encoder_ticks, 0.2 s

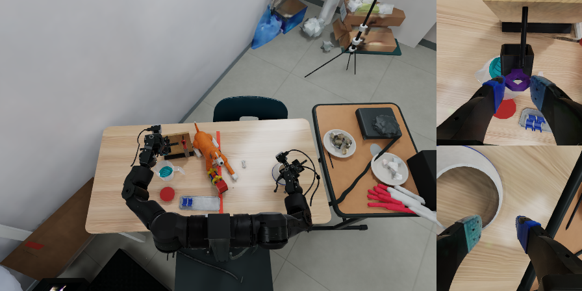R joints 20 38 -19 60 4 17 -42, 351 -364 83, 46 -30 -84, 40 -77 50, 33. L joints -62 -42 54 61 -63 21 76, 409 261 205, 27 4 -96, 16 -99 0, 24. Camera -122 -6 1276, 46 1 -89, -2 -100 -1
2274,2475,1830,2728,2089,2246,1565,33,1338,1572,2667,2741,1335,2289,2915,24

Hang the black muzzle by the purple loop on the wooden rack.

2274,2475,1830,2728,2089,2246,1565,32,1323,1595,2671,2699,1340,2268,2906,0
